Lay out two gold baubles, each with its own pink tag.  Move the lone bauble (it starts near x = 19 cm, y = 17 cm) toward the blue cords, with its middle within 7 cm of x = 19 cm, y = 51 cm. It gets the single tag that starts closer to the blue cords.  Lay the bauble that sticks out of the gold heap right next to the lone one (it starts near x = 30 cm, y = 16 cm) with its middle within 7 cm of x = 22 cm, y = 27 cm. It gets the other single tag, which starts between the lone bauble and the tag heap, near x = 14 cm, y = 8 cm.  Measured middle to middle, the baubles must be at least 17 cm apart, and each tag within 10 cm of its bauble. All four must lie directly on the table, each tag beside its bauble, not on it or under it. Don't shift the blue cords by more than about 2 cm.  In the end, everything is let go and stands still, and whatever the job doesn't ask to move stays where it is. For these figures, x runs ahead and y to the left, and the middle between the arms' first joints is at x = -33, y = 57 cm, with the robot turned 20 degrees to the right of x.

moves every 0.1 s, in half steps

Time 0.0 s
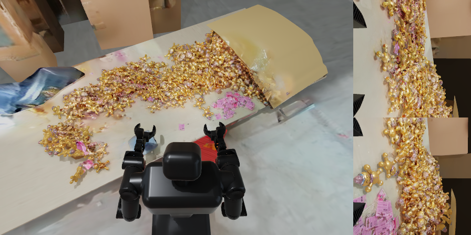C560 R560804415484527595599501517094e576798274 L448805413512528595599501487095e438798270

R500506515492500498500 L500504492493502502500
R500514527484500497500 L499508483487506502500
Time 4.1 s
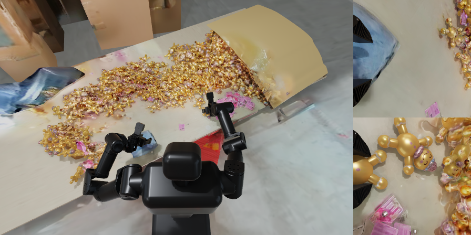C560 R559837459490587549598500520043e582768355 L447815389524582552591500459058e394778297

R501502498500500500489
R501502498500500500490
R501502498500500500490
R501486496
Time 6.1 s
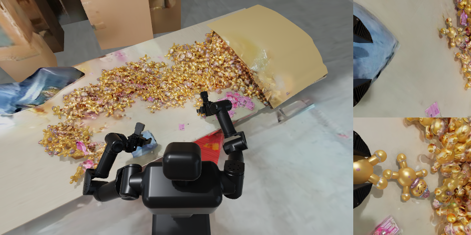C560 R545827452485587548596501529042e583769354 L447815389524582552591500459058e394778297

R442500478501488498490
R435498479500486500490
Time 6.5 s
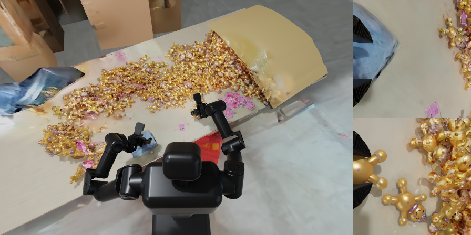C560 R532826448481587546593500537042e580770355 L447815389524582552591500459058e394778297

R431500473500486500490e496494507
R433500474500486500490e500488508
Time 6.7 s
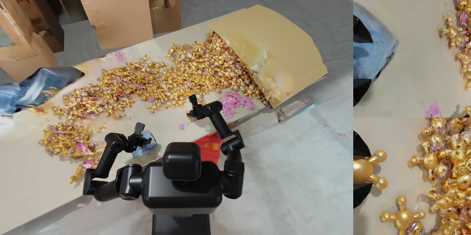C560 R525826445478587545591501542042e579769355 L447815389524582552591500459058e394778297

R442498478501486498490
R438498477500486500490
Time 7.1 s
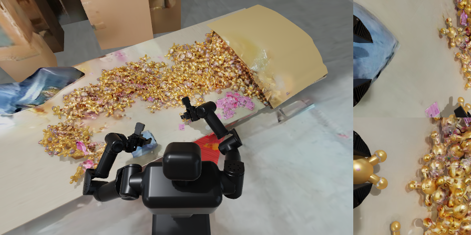C560 R512826440474587543586501550042e575769356 L447815389524582552591500459058e394778297

R432498475500486500490e485484514
R436498477501486498490e489480516
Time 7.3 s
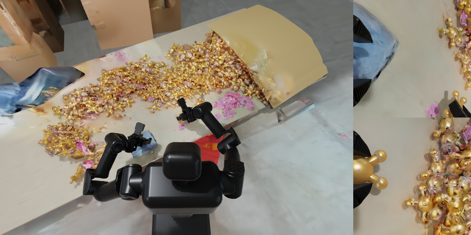C560 R505826437472587541584501555042e573768357 L447815389524582552591500459058e394778297

R446500480501488496490
R436500477501488498490
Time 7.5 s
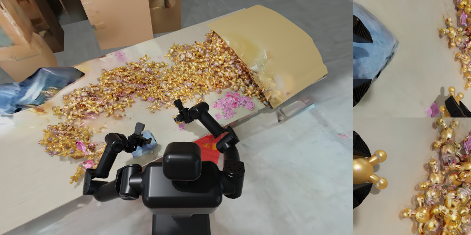C560 R499826435471587540581500558042e571767358 L447815389524582552591500459058e394778297

R434498476500486500490
R436498477502486501490e480480513
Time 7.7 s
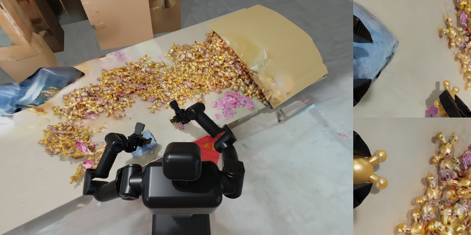C560 R492826432468587538578501562042e568766359 L447815389524582552591500459058e394778297

R437498479502488501490e479478515
R442502478501488498490
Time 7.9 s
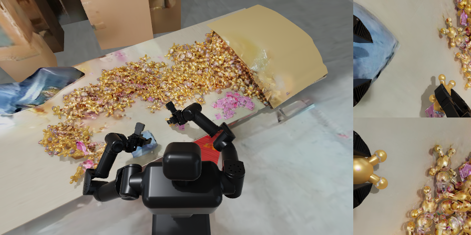C560 R485826430467587537575501566042e566764360 L447815389524582552591500459058e394778297

R438502477501486498490
R443504481501488498490
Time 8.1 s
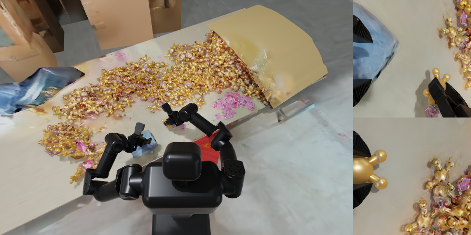C560 R479827427465587536572501569042e562763361 L447815389524582552591500459058e394778297

R466502488500494500490
R479516494500496500490
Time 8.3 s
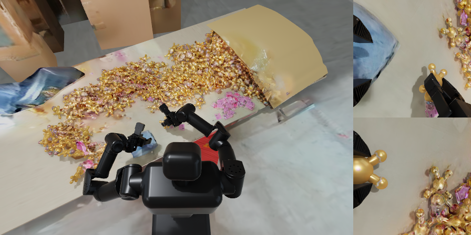C560 R476828426464587535571501571042e559762361 L447815389524582552591500459058e394778297

R483526495e494490505
R484528491501496498490e494488505
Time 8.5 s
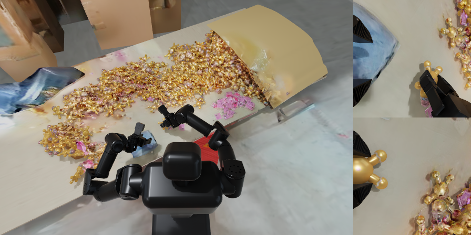C560 R473830425463587534570501571042e559762361 L447815388524582552591500459058e394778297

R496518501
R498514501
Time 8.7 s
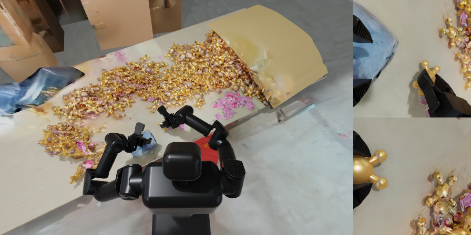C560 R473832425464587534569500572042e558761361 L447815388524582552591500459058e394778297

R498512501
R500516500
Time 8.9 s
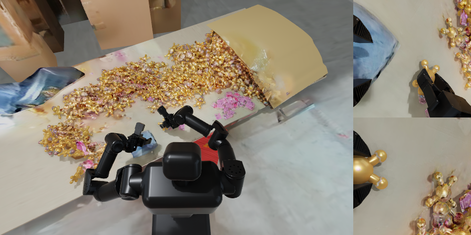C560 R473833426464587535569500572042e558762361 L447815388524582552591500459058e394778297

R501518498
R499516498
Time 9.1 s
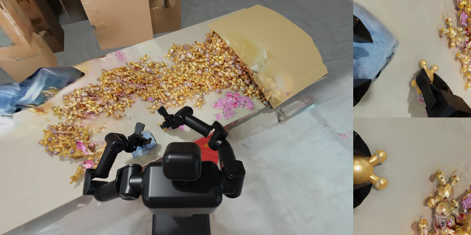C560 R473835426464587535569500572042e558762361 L447815388524582552591500459058e394778297

R499516498e503494505
R499512498e505490506
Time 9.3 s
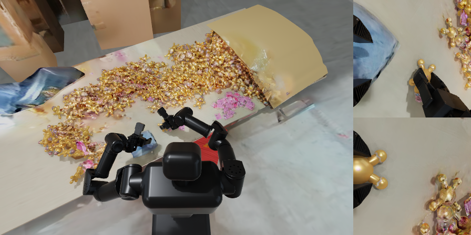C560 R472836425463587534569501572042e558762361 L447815389524582552591500459058e394778297

R505504504
R505502504
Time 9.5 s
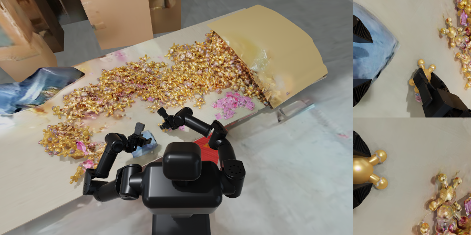C560 R472837425464587534569500572042e558761362 L447815388524582552591500459058e394778297

R503502503
hold
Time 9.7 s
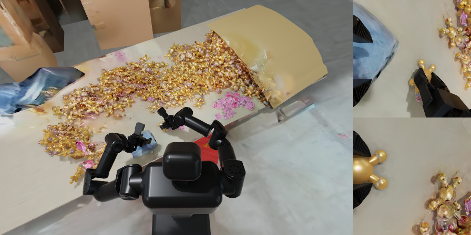C560 R472837425464587534569500572042e558761362 L447815388524582552591500459058e394778297

hold
hold
hold
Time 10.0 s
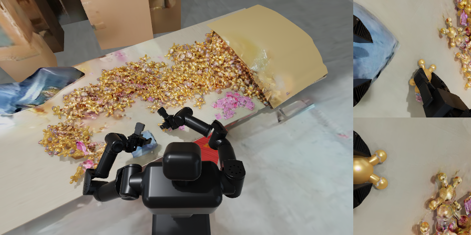C560 R472837425464587534569500572042e558761362 L447815388524582552591500459058e394778297

R502500499500500500523
R502500499500500500523
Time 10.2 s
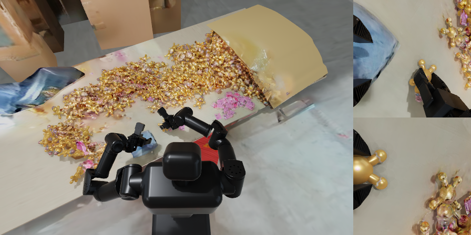C560 R473837426464587535569500572051e558761362 L447815388524582552591500459058e394777297

R501498498500498500519 Le473468498
R497494497500498500508 Le465458498
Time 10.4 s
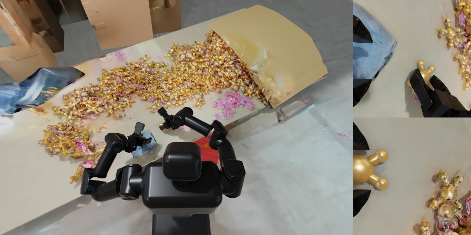C560 R473837425464587534569500572063e558761362 L446815389524582553592499460058e392775296

R498478499 L499504496
R496464501 L504504495
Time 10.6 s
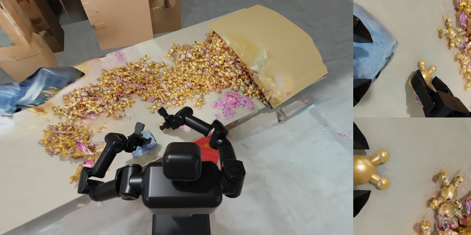C560 R474835425465587534569500572064e559760362 L446815389523582552591500460058e390772296

R497444503 Le477468499
R499434502e516470515 Le473460500
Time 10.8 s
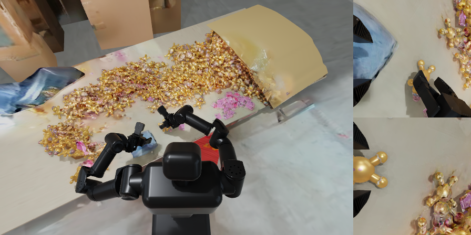C560 R474830425465587534569500572064e560758363 L447815389524582553592500460058e388770297

R522444511499504502500e527472514 L506506500497500503500
R543462515500506500500 L517508505496498501500
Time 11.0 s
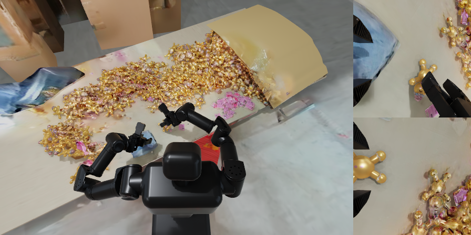C560 R477825426465587534570500571064e562756364 L448816389523583552592500460058e387768298

R560484516497508497500 L524506518496496501500
R559492513496508499500 L530506519496494501500e509506547
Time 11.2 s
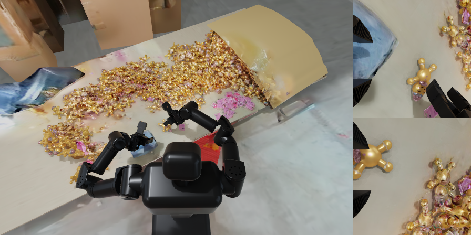C560 R483824428467588534573500569064e566755365 L450816390522584551592499462058e388770302

R560498516496508499500 L537506524496494501500e516508553
R561502514496508499500 L536508525495494503500
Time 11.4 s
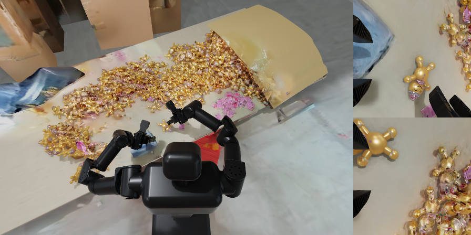C560 R490825430469589534575501566064e570755365 L454817392520585549593499464058e390771307

R559500511496508499500 L542508527493494502500
R561500512496510499500 L542506527494494500500
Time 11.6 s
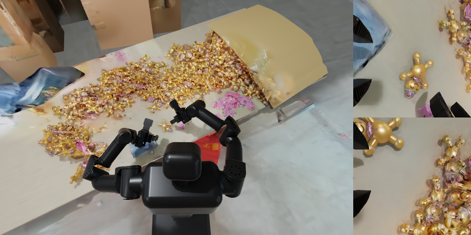C560 R497825431471590534577501564064e574755364 L458818395518586548594499466058e394773313

R561502514496510499500 L542506527496494501500
R561502512496508499500 L540508527495494503500
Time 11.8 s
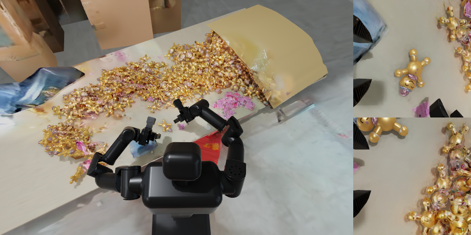C560 R504826432473590533579501561064e577755364 L462819397516587547595499469058e397775318

R561502512496508499500 L543508525493494502500
R561500514496508499500 L542508527494492500500
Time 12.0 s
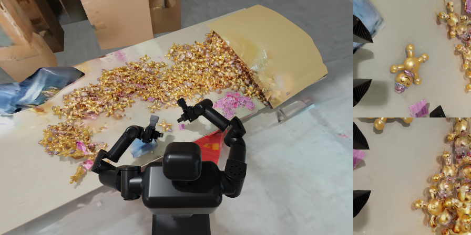C560 R511826434475591533581501559064e581754363 L466820400515588545596499471058e401777322

R561500514496508499496 L542508527494494500500e525494547
R564500517496510499500 L541508525493494502500e523488549
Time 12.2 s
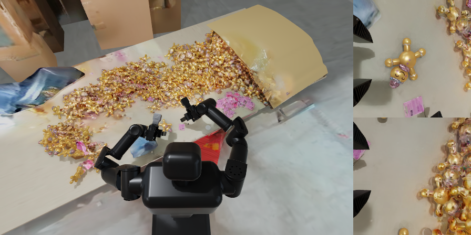C560 R517827435477592532583501556063e583753363 L470821402514589543596498474058e404777327

R562500516496510499500 L536506525494494505500
R562500516496510499500 L543508525493494502500
